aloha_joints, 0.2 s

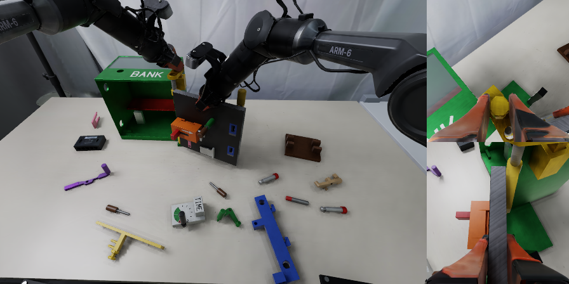R joints 27 115 -100 29 53 -47, 411 16 205, 26 55 -79, 90 -44 -1, 16. L joints -7 114 -108 -30 52 43, 493 86 274, 51 -50 -70, -72 -70 -2, 18. Camera -14 -12 481, 72 0 -70, 0 -100 0
[-0.119, 1.991, -1.880, -0.528, 0.914, 0.749, 0.18, 0.474, 2.009, -1.737, 0.498, 0.932, -0.827, 0.16]

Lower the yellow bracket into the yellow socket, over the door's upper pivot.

[-0.121, 1.992, -1.874, -0.529, 0.924, 0.762, 0.00, 0.473, 2.009, -1.737, 0.498, 0.932, -0.825, 0.00]
